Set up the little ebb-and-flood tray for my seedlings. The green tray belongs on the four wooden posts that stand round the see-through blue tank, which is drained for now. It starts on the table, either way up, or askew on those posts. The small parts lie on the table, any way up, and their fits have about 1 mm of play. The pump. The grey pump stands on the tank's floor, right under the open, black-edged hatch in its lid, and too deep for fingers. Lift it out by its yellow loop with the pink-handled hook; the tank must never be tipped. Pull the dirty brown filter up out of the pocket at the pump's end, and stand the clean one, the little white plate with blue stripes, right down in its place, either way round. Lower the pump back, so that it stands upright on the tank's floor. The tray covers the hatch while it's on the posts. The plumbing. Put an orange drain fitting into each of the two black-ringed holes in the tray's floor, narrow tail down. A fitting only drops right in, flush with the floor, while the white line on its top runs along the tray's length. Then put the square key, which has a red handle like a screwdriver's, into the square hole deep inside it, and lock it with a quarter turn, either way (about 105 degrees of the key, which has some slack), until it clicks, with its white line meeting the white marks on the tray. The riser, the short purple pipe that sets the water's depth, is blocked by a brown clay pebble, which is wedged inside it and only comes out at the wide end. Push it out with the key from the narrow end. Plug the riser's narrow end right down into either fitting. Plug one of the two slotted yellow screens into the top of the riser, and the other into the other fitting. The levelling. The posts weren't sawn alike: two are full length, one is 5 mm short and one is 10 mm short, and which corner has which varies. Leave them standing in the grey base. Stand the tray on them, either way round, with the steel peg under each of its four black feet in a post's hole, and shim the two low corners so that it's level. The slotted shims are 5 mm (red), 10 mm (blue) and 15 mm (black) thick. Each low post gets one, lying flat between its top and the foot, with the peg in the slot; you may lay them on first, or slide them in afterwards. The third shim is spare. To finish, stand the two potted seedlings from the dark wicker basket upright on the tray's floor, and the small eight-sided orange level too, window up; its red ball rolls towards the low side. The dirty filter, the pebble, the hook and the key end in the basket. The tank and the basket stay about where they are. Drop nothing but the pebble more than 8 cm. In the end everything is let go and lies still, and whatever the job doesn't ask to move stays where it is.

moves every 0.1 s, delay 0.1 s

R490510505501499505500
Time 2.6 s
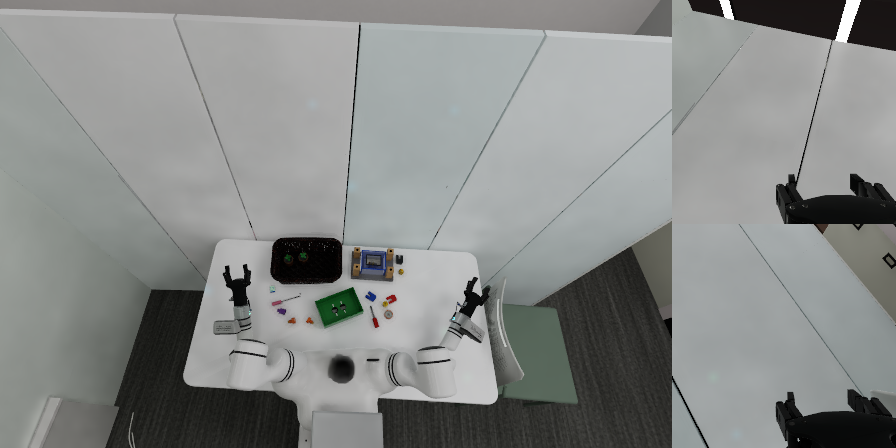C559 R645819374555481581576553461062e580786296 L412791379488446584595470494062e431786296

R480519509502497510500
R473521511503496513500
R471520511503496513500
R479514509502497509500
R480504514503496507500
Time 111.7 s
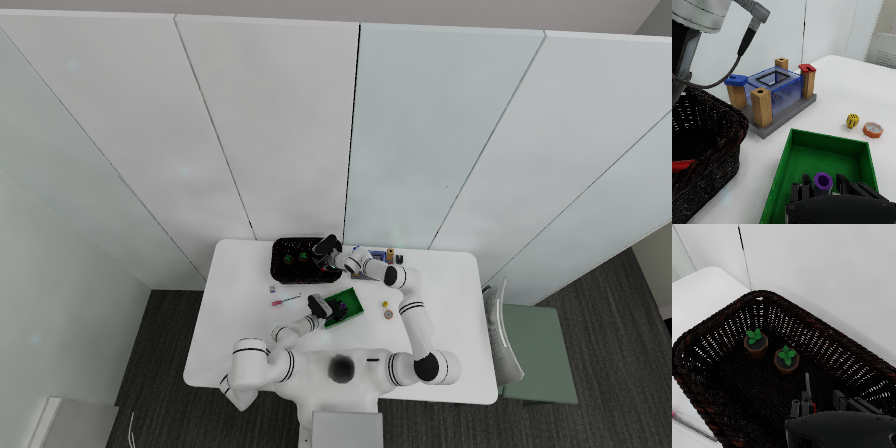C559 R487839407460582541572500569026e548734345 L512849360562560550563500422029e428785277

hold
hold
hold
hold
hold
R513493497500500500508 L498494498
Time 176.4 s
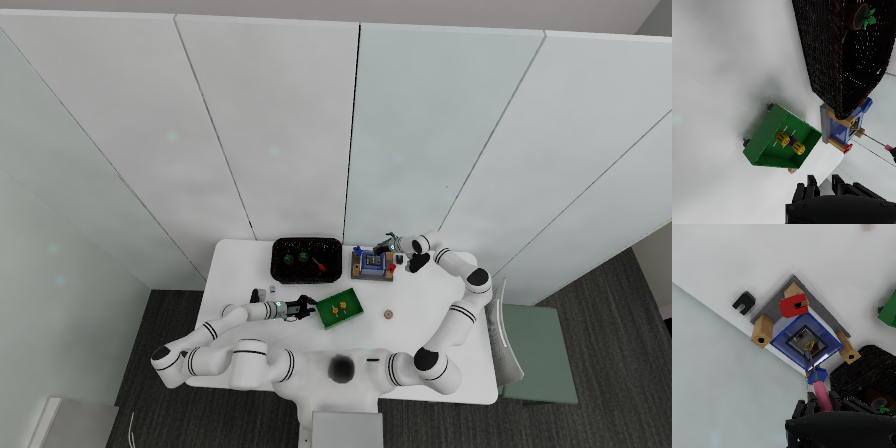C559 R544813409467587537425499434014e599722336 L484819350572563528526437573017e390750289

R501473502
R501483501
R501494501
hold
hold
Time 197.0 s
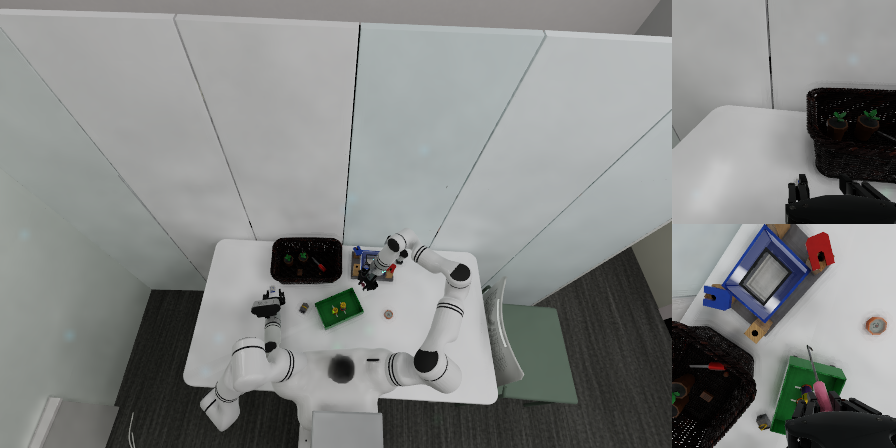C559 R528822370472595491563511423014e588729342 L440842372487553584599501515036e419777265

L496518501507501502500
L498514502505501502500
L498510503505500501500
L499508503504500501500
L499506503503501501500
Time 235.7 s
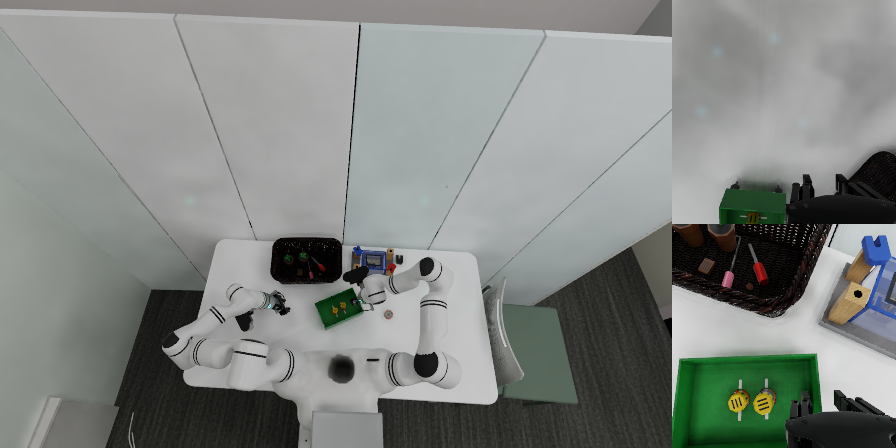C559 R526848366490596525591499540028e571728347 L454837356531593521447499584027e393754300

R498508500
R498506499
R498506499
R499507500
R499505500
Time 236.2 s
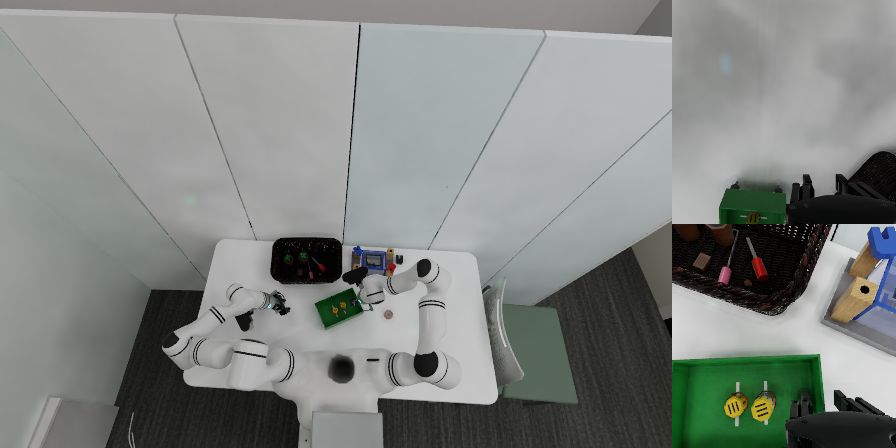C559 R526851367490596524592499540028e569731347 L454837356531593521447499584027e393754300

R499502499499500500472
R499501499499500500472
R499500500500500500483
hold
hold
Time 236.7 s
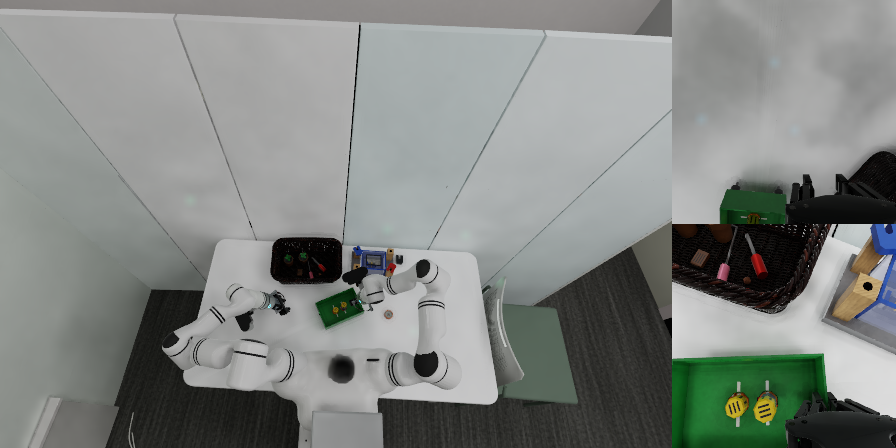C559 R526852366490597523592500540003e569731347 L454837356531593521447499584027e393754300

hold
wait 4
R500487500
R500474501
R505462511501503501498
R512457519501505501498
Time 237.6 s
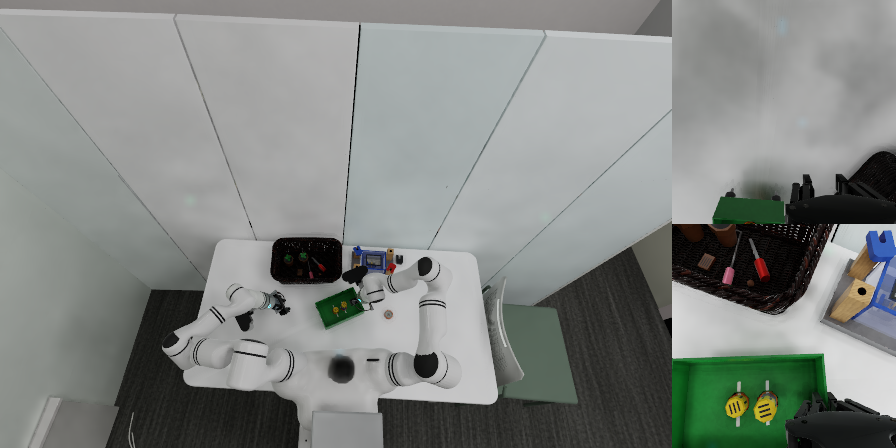C559 R526846366490597523592500540003e570726347 L454837356531593521447499584027e393754300

R517456524501507500498
R517456525501508501498
R517458525501508501498
R520459526501508501498
R521461528501509501498
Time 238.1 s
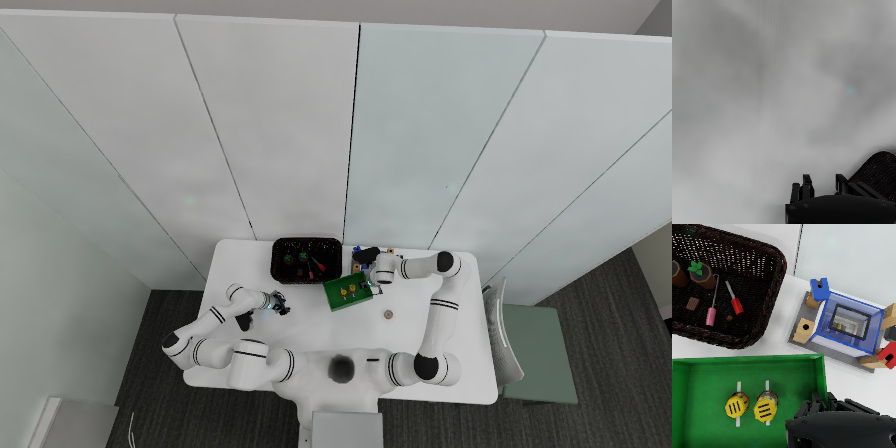C559 R535825375493597524595499531003e578710344 L454837356531593521447499584027e393754300

R523463530501511501498
R523473529500510501498
R523482528500510501498
R520489522500509500498
R519498522500508500498
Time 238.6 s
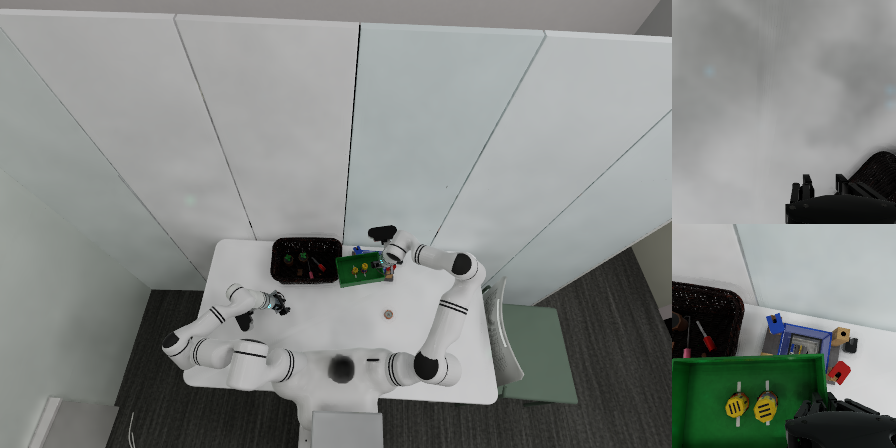C559 R547812389497597525599499516003e585705340 L454837356531593521447499584027e393754300

R520505525500508501498
R520508522500508501498
R517513519500508501498
R515517519500507501498
R515518517499506501498
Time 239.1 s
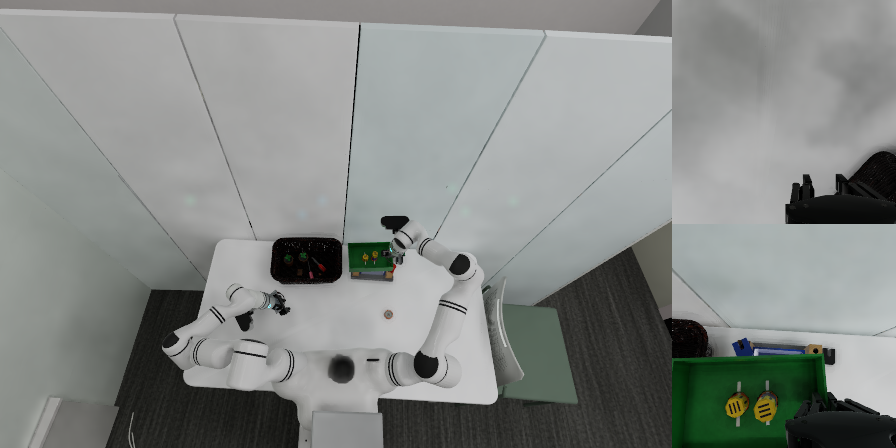C559 R558815400501597526600498502003e586710341 L454837356531593521447499584027e393754300

R507511509499504501498
R504511506500503501498
R504512508500503501498
R507512509500503501498
R504510506
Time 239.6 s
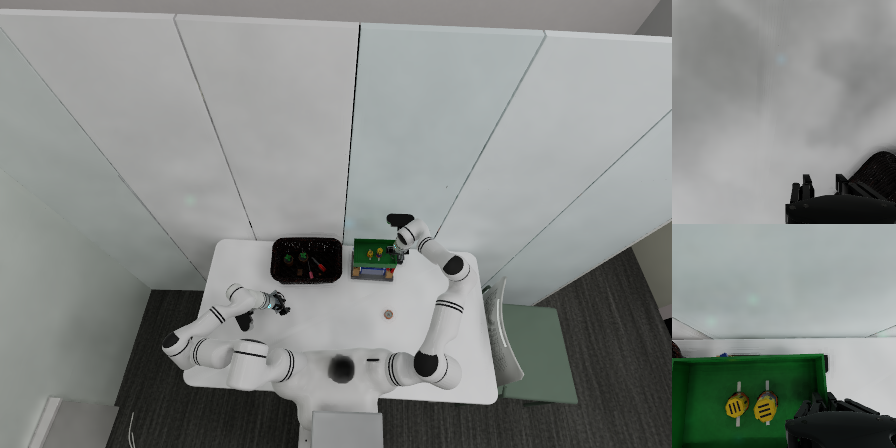C559 R564821406503597525600498496003e584717343 L454837356531593521447499584027e393754300

R502508504500502501498
R501506505
R500504504
R500505502
R499506501
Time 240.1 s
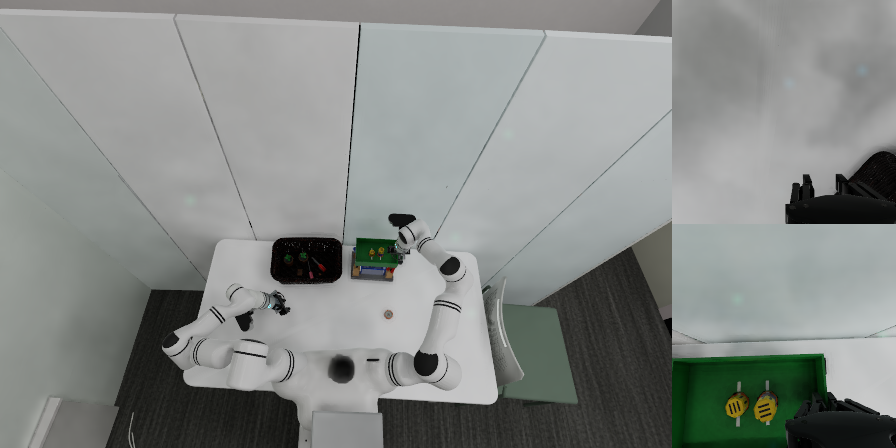C559 R565825407503597525600498494003e583721344 L454837356531593521447499584027e393754300

R498507502
R499505502
R499502502
hold
R500500502
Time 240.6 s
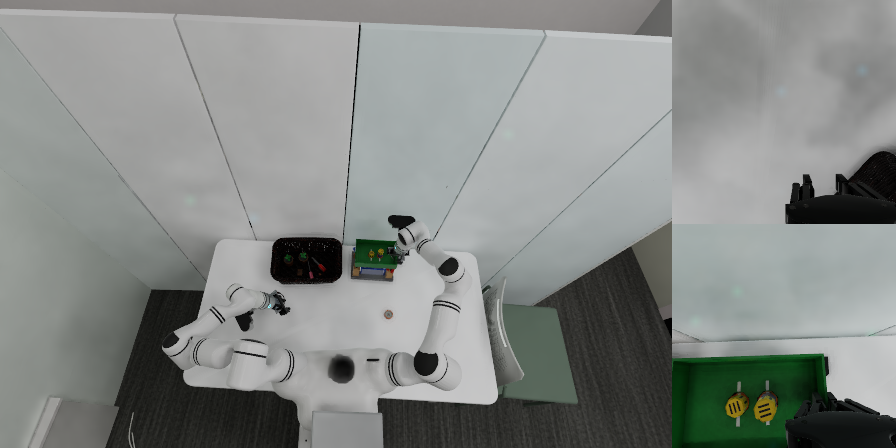C559 R565827407503597525600499494003e583723344 L454837356531593521447499584027e393754300

hold
R499499502
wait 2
R499500501
R499501501500501501498
hold
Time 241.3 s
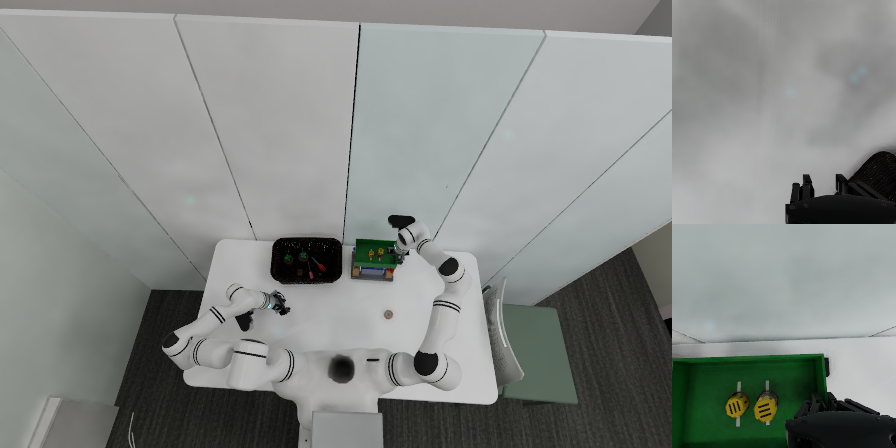C559 R565827408502597525600499494003e583723344 L454837356531593521447499584027e393754300

R499502499
R499502499
hold
hold
hold
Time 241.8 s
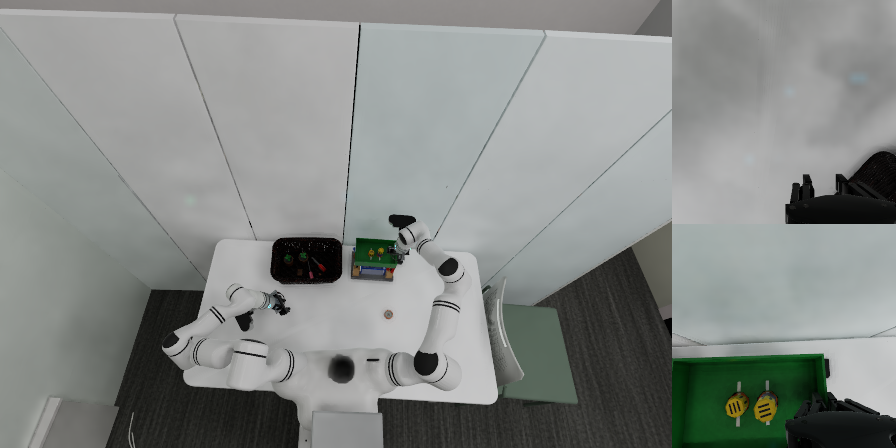C559 R565828408502597525600500493003e583723344 L454837356531593521447499584027e393754300

hold
R499501498
R499501498
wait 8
R501500500501500499498
R501500501
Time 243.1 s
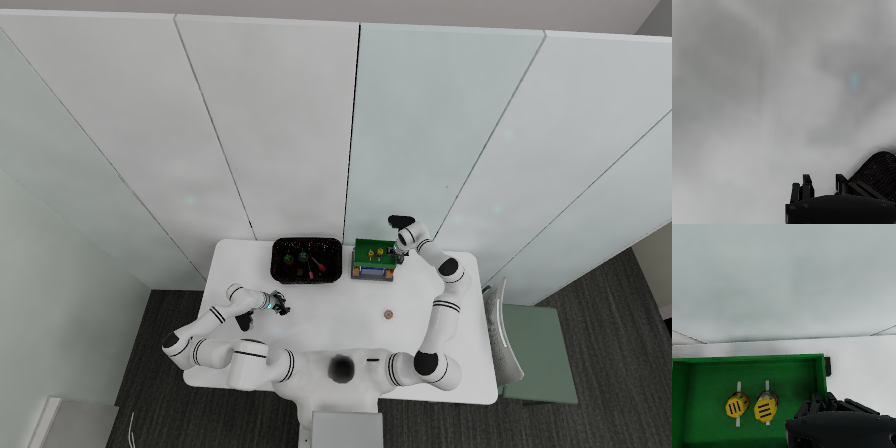C559 R565828407502597525600500493003e583723344 L454837356531593521447499584027e393754300

R500501501
R499502501
R498505499
R499505499
R500505499
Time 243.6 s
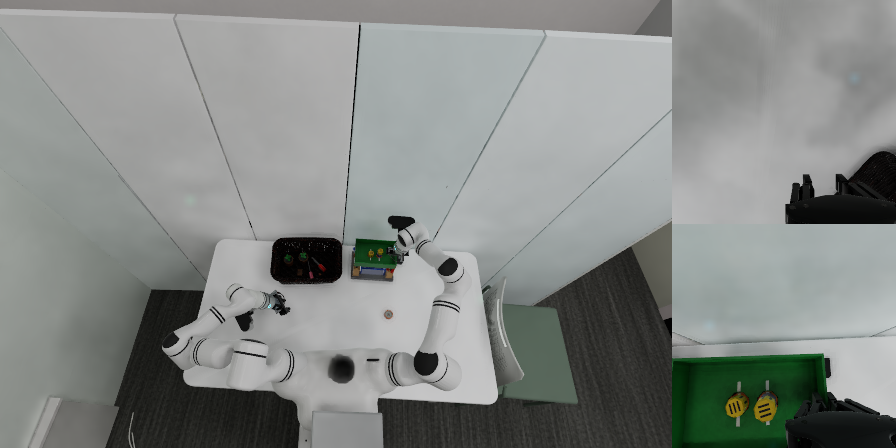C559 R565829408502597526600500493003e583723344 L454837356531593521447499584027e393754300

R500505499
R501504499
R500503499
hold
hold
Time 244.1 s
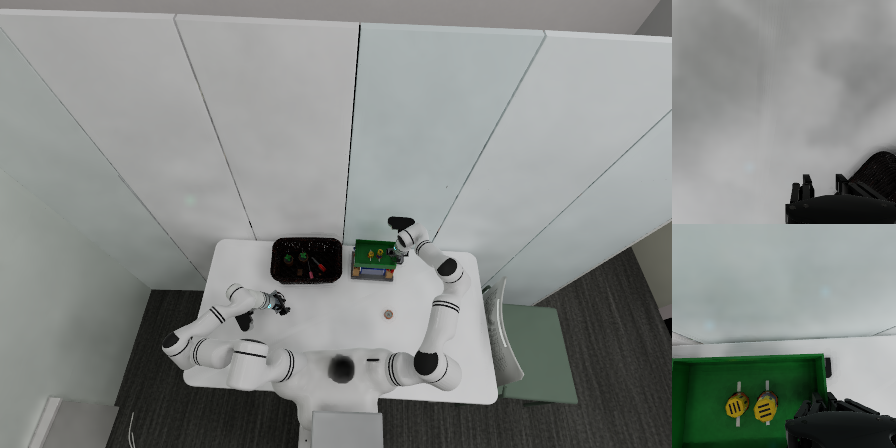C559 R565830408502597526600499493003e583724345 L454837356531593521447499584027e393754300

hold
hold
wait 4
R500503500
R500505500
R501507500
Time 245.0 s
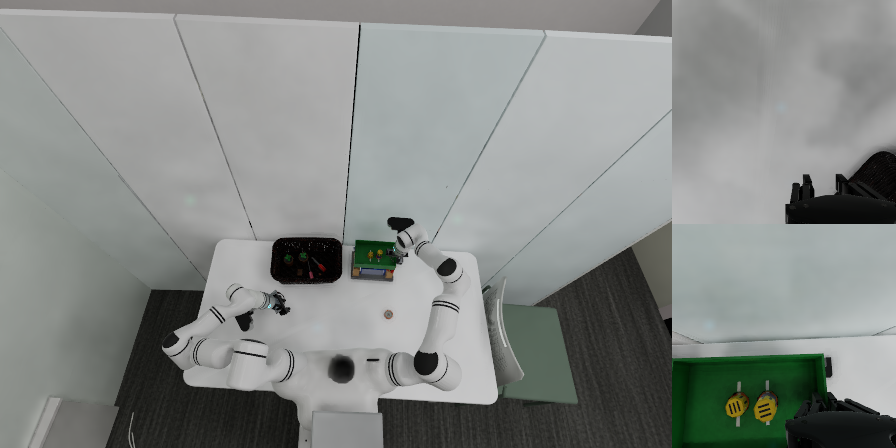C559 R565831407502597526600499493003e583725345 L454837356531593521447499584027e393754300

R501507501
R501504500500500499515
R500502500500500499515
R500501499500499500512
hold
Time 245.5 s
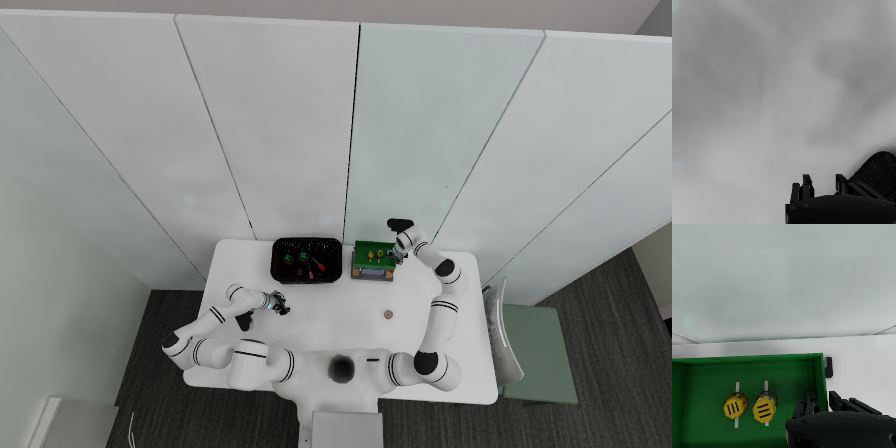C559 R565833408503596526600499493015e582726345 L454837356531593521447499584027e393754300

hold
hold
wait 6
R500486498
R500473496
R499469489500503500534
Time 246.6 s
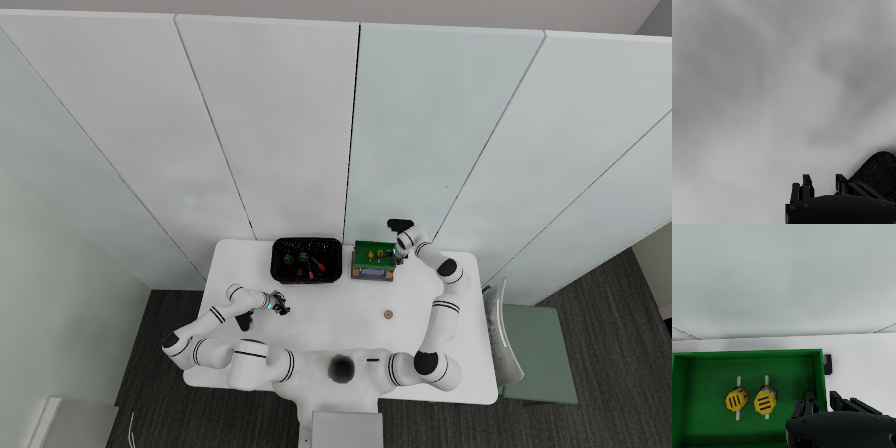C559 R565830406502597525600499494016e583724344 L454837356531593521447499584027e393754300

R499473478500506500534
R500487471500507499523
R500497471501508499506
R497504468500508500500
R498501482501504500500
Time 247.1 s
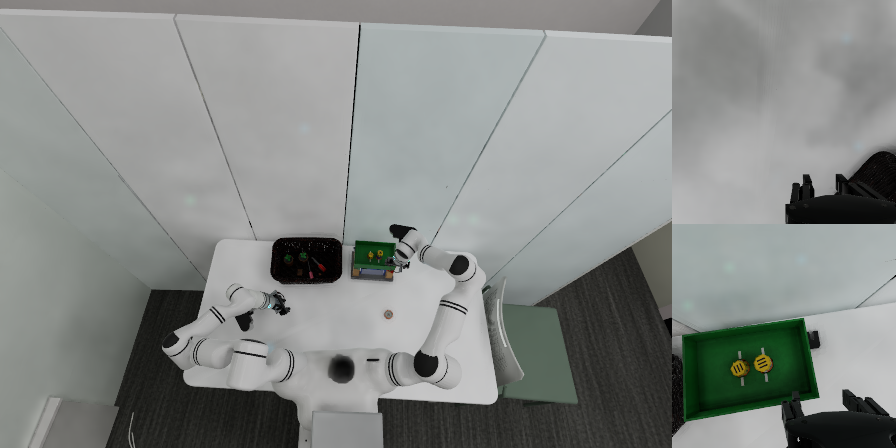C559 R564824392506597524598499480050e587712341 L454837356531593521447499584027e393754300

R498502482501504500500
R497505473501508501500
R496508466499508500500
R497503482500504500500
R497506482501505500500
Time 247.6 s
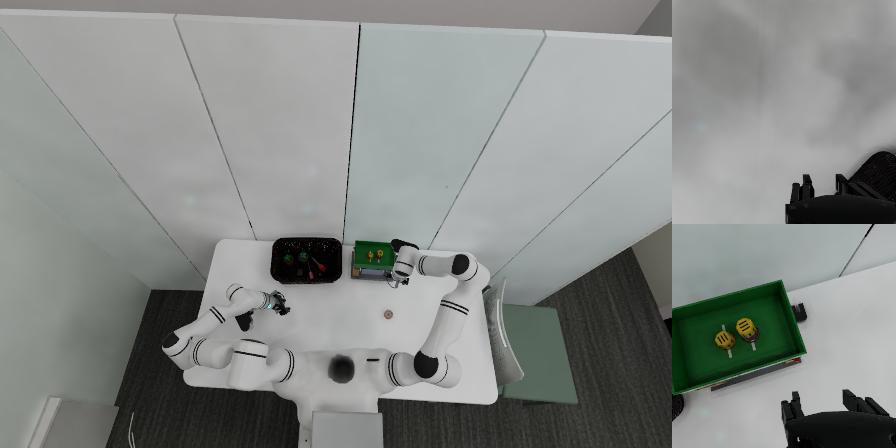C559 R562827378509597522594499467050e587708341 L454837356531593521447499584027e393754300

R497511473501510500500
R495514466499510500500
R496508481499504500500
R498512482500506499500
R497518477501512499500
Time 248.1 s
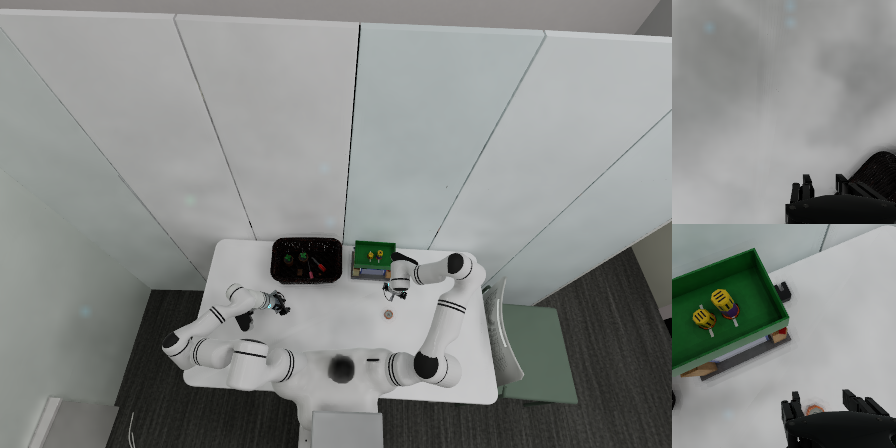C559 R561831367512597522588500452050e584710342 L454837356531593521447499584027e393754300

R496519473499509499500
R496521480499510500500
R496523484500511500500
R496522484500510499500
R497513489500505499500
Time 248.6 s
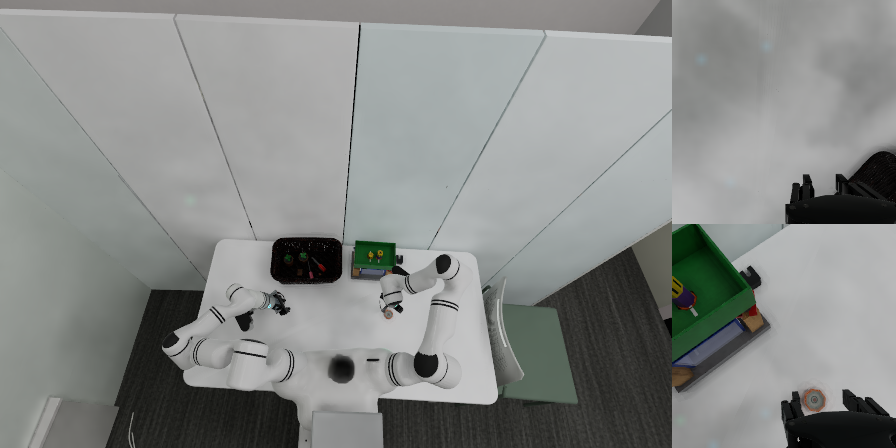C559 R559841358517597519575500434050e580719345 L454837356531593521447499584027e393754300

R497511493500504500500
R498512496500506500500
R498512495500505500500
R498510495500504500500
R499509495500504500500
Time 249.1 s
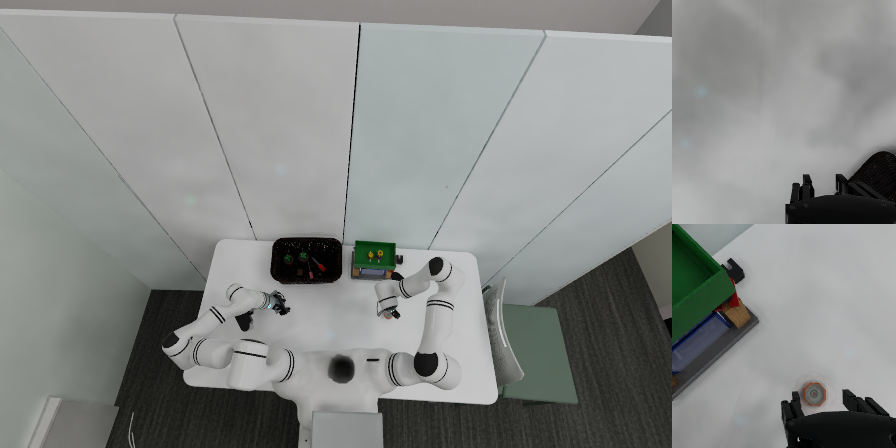C559 R558847355519596518569500427050e577726346 L454837356531593521447499584027e393754300

R499508496500504500500
R499508496500503500500
R498508497500503499500
R499506497
R499503498
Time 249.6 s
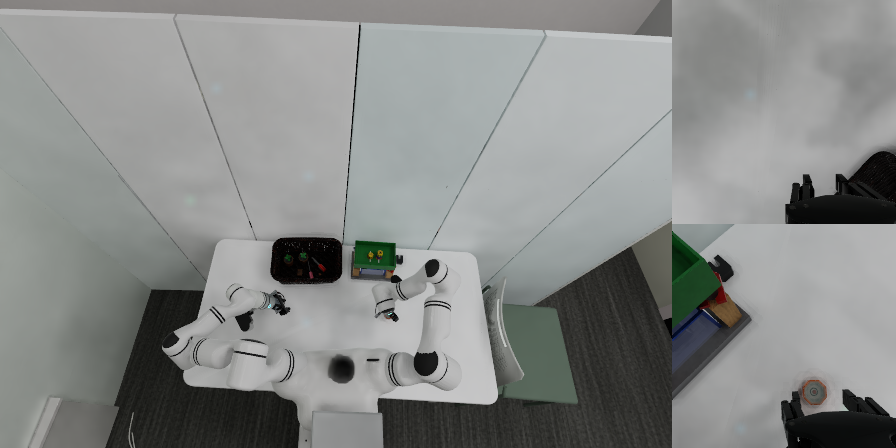C559 R558850353521596517564500423050e575730346 L454837356531593521447499584027e393754300

hold
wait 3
R501508500
R502514501500501501500
R501514500
R501512500
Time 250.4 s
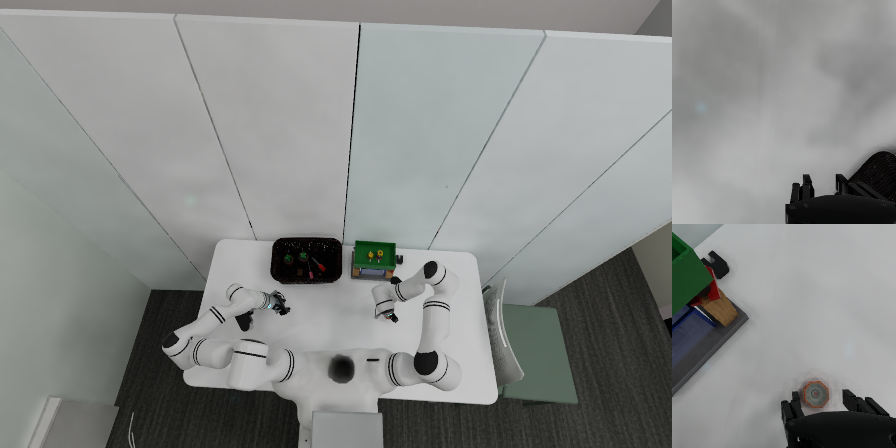C559 R558854354521596517563500422050e575733346 L454837356531593521447499584027e393754300

R500510500
R500509500
R500508500
R500506500
R500506500
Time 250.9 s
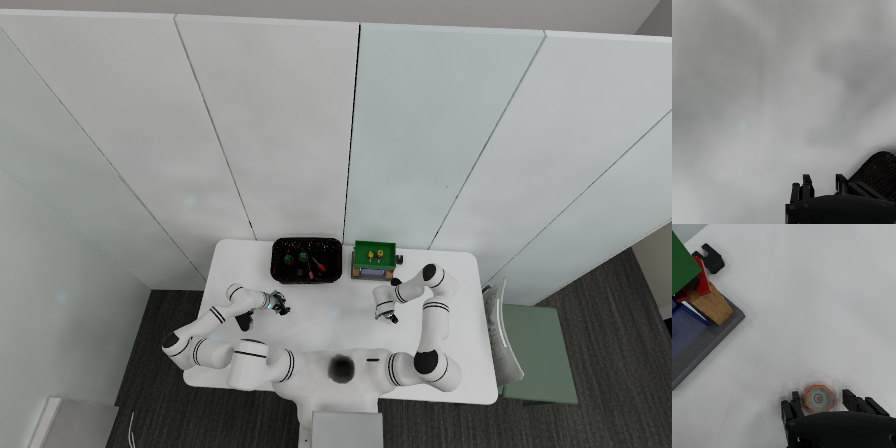C559 R559858354521596517563500422050e575737346 L454837356531593521447499584027e393754300

R500507501
R500505500
R499502499499500501460
R499501500499500501460
R500500500500500500462
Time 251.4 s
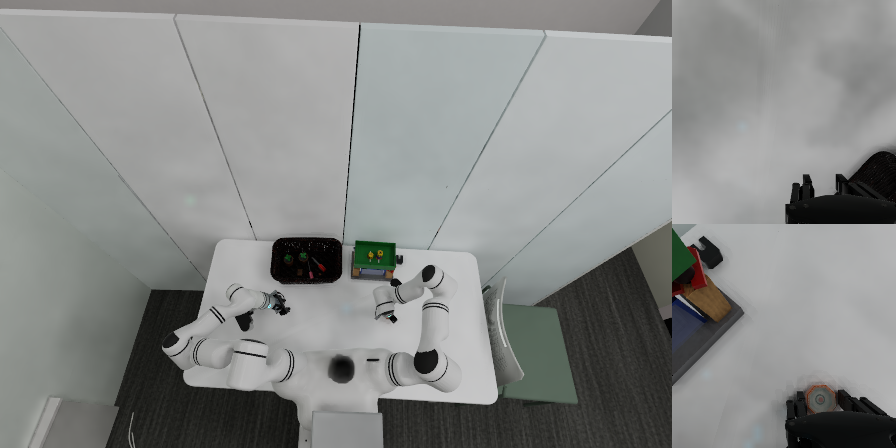C559 R559861354520597516563500423036e575738345 L454837356531593521447499584027e393754300

R501500501501500500467
R500500501500500500467
R500500499500500500467
hold
hold
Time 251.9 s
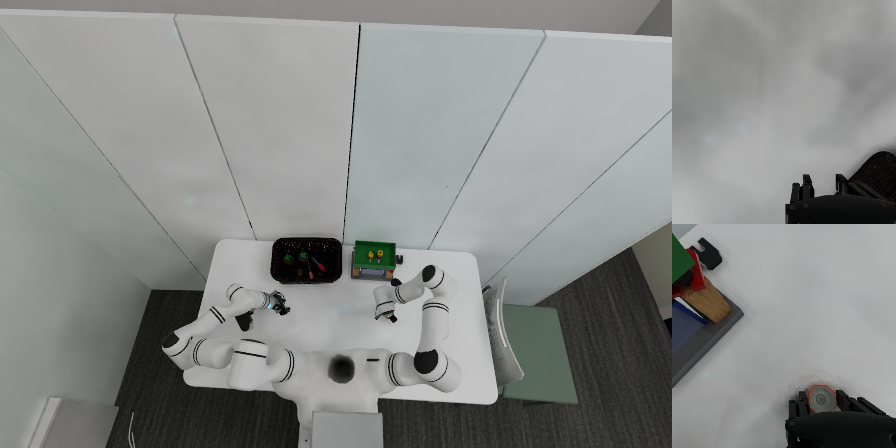C559 R559861354520597516563500422033e575738345 L454837356531593521447499584027e393754300

hold
hold
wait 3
R500484502500499500490
R499468503
R495454518500494500490
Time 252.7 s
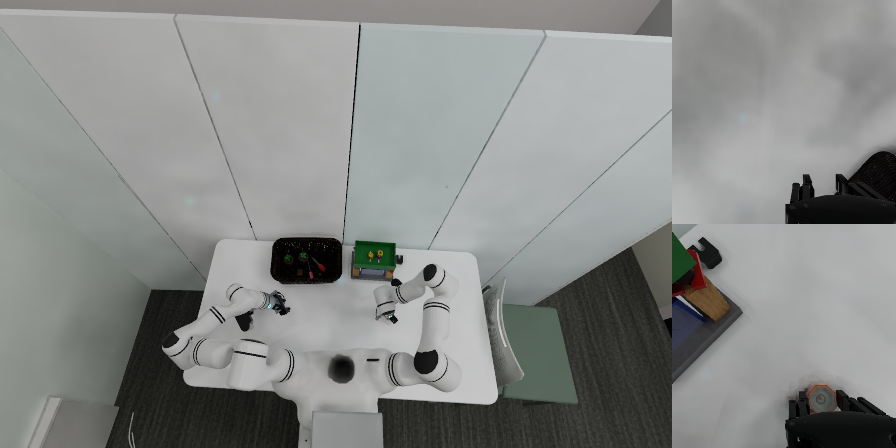C559 R559857353520597516564500423033e576734345 L454837356531593521447499584027e393754300

R493448526500489500490
R490446532501489501490
R490447530501489501490
R489447533501488502490
R488449534501487501490
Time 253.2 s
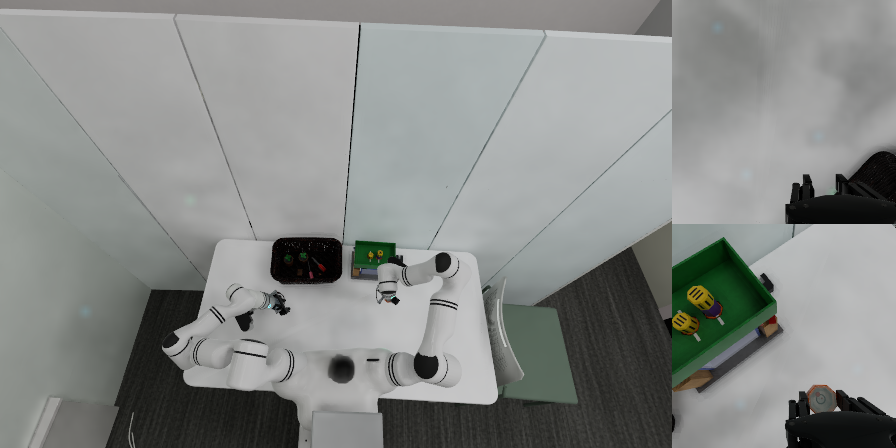C559 R555832365516597518579499439033e578714345 L454837356531593521447499584027e393754300

R488456539501485501490
R486462540501483501490
R488478538501485501490
R486492535501485501490
R490500522500490500490
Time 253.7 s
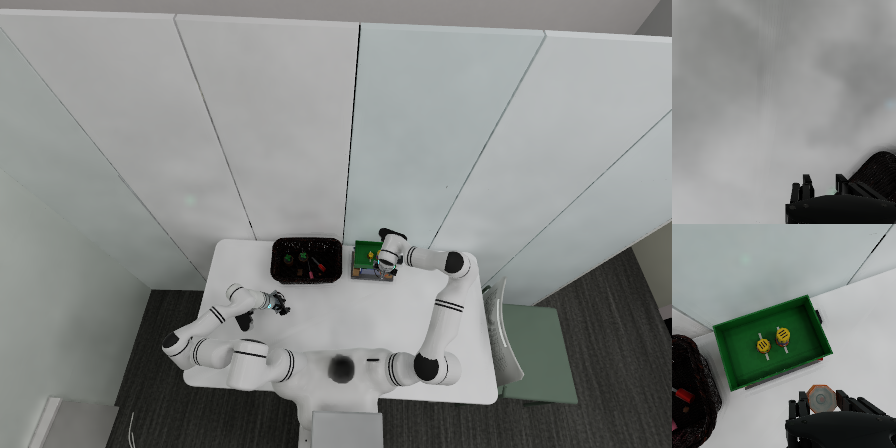C559 R550814385509597523594500466033e580705342 L454837356531593521447499584027e393754300

R490508519500490500490
R489515524500487500490
R489516523500489501490
R490520516500491501490
R491522513500493501490
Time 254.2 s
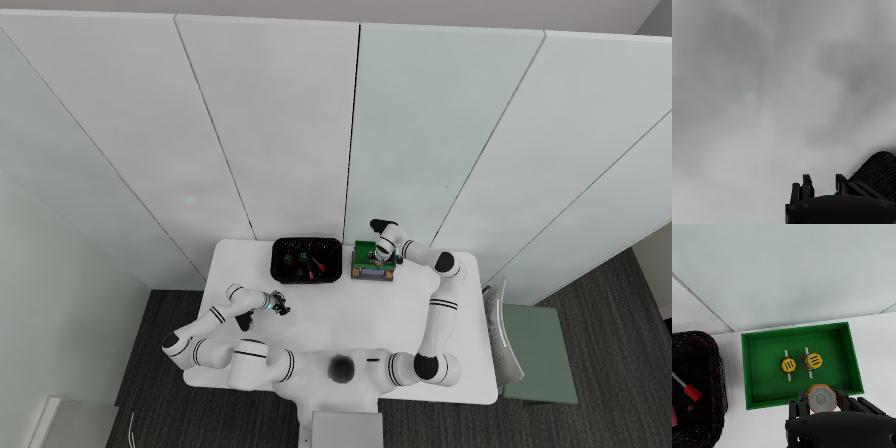C559 R546819397504597525599499486033e577713345 L454837356531593521447499584027e393754300

R493521510500495500490
R494514506500496500490
R496513502
R498512501
R498511500
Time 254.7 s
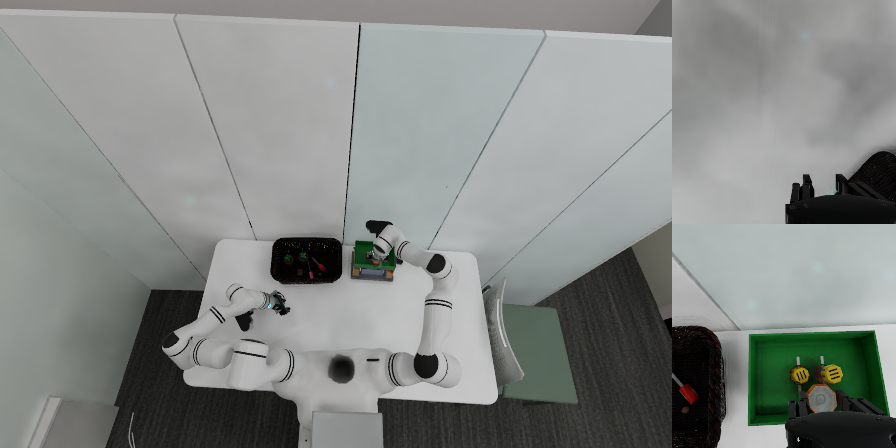C559 R544827401502597526600499493033e574721347 L454837356531593521447499584027e393754300

R498509500
R498508500
R499507501
R499507501
R499507501
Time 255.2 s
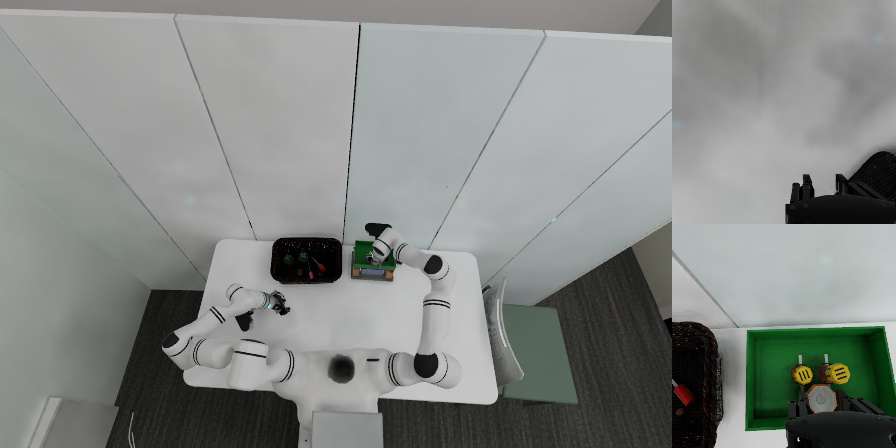C559 R544831401502597525600499493033e573724347 L454837356531593521447499584027e393754300

R498505500500500501519
R499502500500500501519
R499500500500500500517
hold
R498499501
